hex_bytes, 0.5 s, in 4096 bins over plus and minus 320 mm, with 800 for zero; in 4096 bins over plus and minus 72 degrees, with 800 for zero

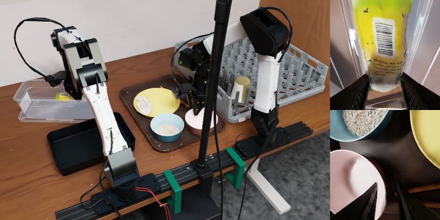R 110 768 909, -17 95 -26, -34 19 92, 29. L -330 734 963, 1 100 -1, -4 1 100, 44. Camera 811, 0 64 76, 100 0 0

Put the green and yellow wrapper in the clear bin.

8038007FC800800800B277F77ED8AD83F7E783E910
